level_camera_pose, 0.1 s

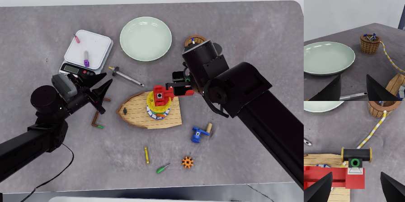R 114 557 247, -8 88 46, 99 3 11, 58. L -139 607 275, 73 15 67, 68 -8 -73, 29. Camera 748, 0 95 32, 100 0 0
R529639312492588546599503511058 L465652319573515567568492427029

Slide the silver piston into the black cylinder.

R529638312493588547599503510058 L457655323546522586589492455029
